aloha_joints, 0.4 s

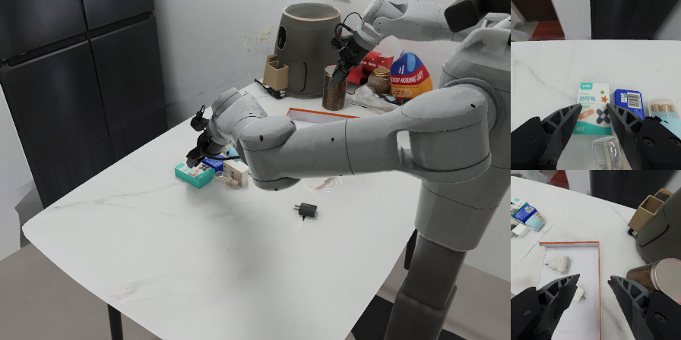R joints -52 -14 52 -96 69 59 12, 483 -376 166, 47 17 -87, 34 -94 0, 52. L joints 18 -69 1 -60 -114 26 45, 643 95 58, 58 -1 -81, -1 -100 1, 41. Camera -123 860 817, 48 -65 -59, -80 -59 0
[0.314, -1.209, 0.017, -1.056, -1.993, 0.447, 0.791, 0.52, -0.913, -0.252, 0.900, -1.677, 1.197, 1.029, 0.206, 0.66]

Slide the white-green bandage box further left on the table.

[0.336, -1.245, 0.034, -0.977, -1.968, 0.441, 0.745, 0.51, -0.913, -0.252, 0.900, -1.677, 1.197, 1.029, 0.206, 0.68]
